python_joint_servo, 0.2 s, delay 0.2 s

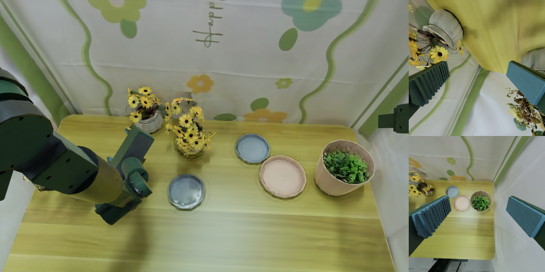R joints 92 113 -97 -109 36 -44 158, 386 -363 403, 56 2 -83, 4 -100 0, 86. L joints -62 119 60 -130 -83 43 -22, 467 240 127, 66 44 -62, -75 49 -45, 86. Camera 64 -17 818, 55 3 -84, 6 -100 0
right.servo_j([1.599, 1.968, -1.693, -1.909, 0.624, -0.772, 2.751])
right.gripper.move(0.086)
left.servo_j([-1.077, 2.069, 1.043, -2.272, -1.446, 0.745, -0.392])
left.gripper.move(0.086)

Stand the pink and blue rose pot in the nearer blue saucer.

left.servo_j([-0.878, 2.029, 1.000, -2.128, -1.549, 0.999, -0.314])
left.gripper.move(0.085)
